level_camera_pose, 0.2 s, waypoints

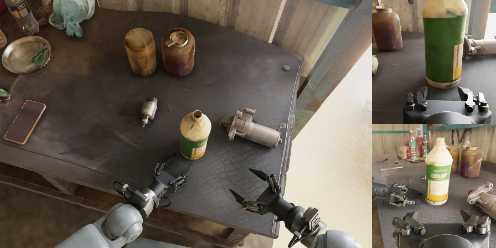R 161 916 284, -66 35 66, 71 0 71, 89. L -14 993 373, 53 34 78, 83 0 -56, 64. Camera 1008, 0 89 46, 100 0 0
R540729321434535566571500571089 L497748343553534578583500444064

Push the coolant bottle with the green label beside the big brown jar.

R540729321434534567571500571089 L498748346553534578583500444064
